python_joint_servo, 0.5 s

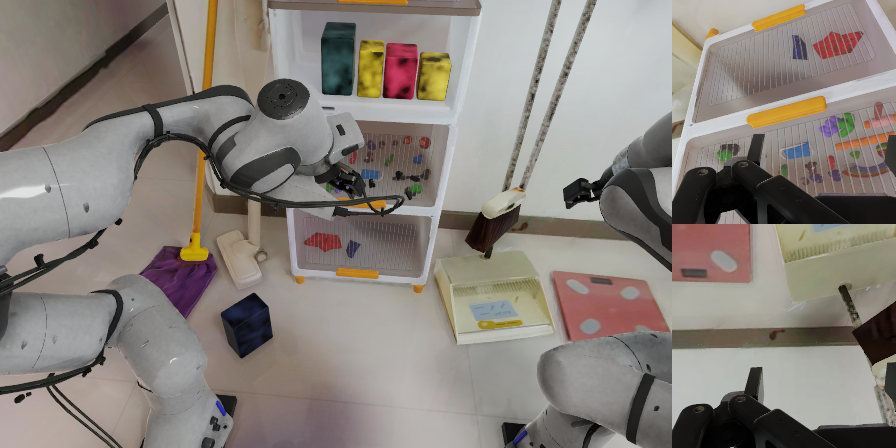R joints 15 -67 -19 -160 -23 123 8, 350 -432 408, 50 1 -87, -1 100 0, 88. L joints -42 -47 -6 -149 17 130 -35, 317 103 439, 53 -15 -83, 35 94 6, 89. Camera -424 30 1002, 74 7 -66, 9 -100 1
right.servo_j([0.265, -1.176, -0.334, -2.790, -0.395, 2.151, 0.143])
right.gripper.move(0.088)
left.servo_j([-0.739, -0.816, -0.107, -2.599, 0.290, 2.270, -0.608])
left.gripper.move(0.089)

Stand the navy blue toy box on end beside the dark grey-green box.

right.gripper.move(0.089)
left.servo_j([-0.802, -0.906, 0.039, -2.713, 0.211, 2.176, -0.377])
